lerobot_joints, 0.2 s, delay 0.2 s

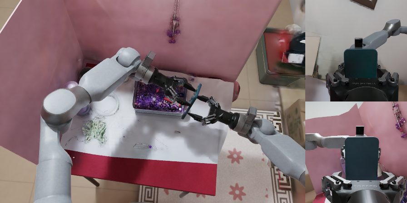R joints 2 29 -74 81 97 21 -57, 510 -136 191, 30 95 4, 91 -27 -32, 102. L joints -14 -73 76 -45 -89 4 77, 520 -141 226, -35 -91 -21, -90 27 33, 85. Camera 60 2 1151, 42 1 -91, 8 -100 2
{"right_j1.pos": 1.7, "right_j2.pos": 29.2, "right_j3.pos": -74.3, "right_j4.pos": 81.0, "right_j5.pos": 96.6, "right_j6.pos": 20.8, "right_j7.pos": -57.0, "right_grip.pos": 100, "left_j1.pos": -14.0, "left_j2.pos": -72.9, "left_j3.pos": 76.0, "left_j4.pos": -45.3, "left_j5.pos": -88.7, "left_j6.pos": 3.9, "left_j7.pos": 77.3, "left_grip.pos": 84}

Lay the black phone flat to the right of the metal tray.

{"right_j1.pos": 1.7, "right_j2.pos": 29.3, "right_j3.pos": -74.3, "right_j4.pos": 80.9, "right_j5.pos": 96.6, "right_j6.pos": 20.7, "right_j7.pos": -57.2, "right_grip.pos": 69, "left_j1.pos": -14.0, "left_j2.pos": -72.9, "left_j3.pos": 76.0, "left_j4.pos": -45.2, "left_j5.pos": -88.7, "left_j6.pos": 3.9, "left_j7.pos": 77.4, "left_grip.pos": 69}
